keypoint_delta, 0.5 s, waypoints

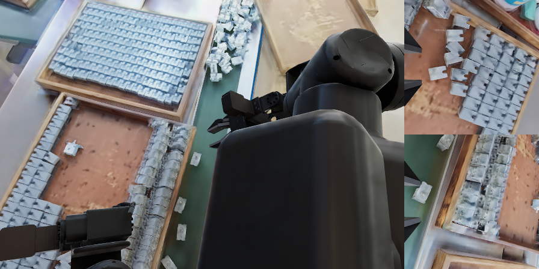R 35 726 323, -72 69 -8, -11 0 99, 39. L -241 635 45, -41 91 -4, -17 -3 98, 34. Camera 830, 0 91 42, 100 0 0

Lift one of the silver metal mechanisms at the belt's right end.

R496506491500499503501499494 L501503512501500491504500501
